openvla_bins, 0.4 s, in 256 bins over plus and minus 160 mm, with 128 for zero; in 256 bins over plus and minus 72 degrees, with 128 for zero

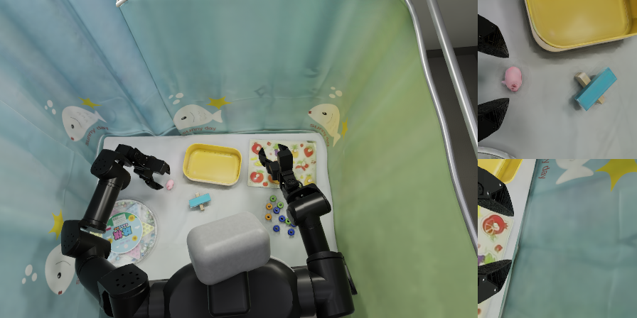R 129 -48 1257, -20 -63 75, 97 -23 7, 62. L -312 89 1312, 34 44 83, -37 87 -31, 57. Camera 1325, -2 -34 -94

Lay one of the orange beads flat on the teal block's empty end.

128 128 128 128 128 128 172 133 140 155 128 127 127 159
